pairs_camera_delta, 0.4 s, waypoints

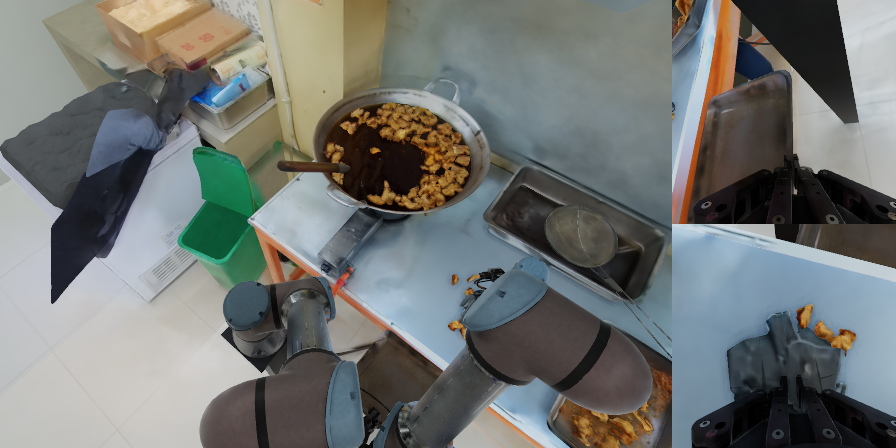R 474 284 1179, 0 55 84, -91 -35 23, 13. L 115 569 1088, 53 24 81, -54 83 11, 4. Camera 1189, 0 -54 -84

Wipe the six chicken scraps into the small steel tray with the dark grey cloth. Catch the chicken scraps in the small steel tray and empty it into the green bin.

R: position x=-77 y=+50 z=-33 rotation rx=-0.1 ry=+0.1 rz=-0.1 grip=-13 | L: position x=+0 y=+0 z=+0 grip=-4
